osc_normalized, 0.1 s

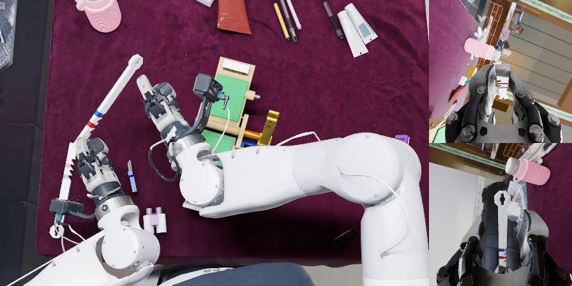R 494 158 265, 85 50 -16, 3 -36 -93, 51. L 388 289 209, 86 48 -17, -3 38 93, 18. Camera 118 21 1326, 24 0 -97, 2 -100 0

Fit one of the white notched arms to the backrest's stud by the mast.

[0.000, 0.000, 0.000, 0.000, 0.000, 0.000, 0.17, 0.001, 0.009, -0.008, -0.008, 0.003, 0.005, 1.00]
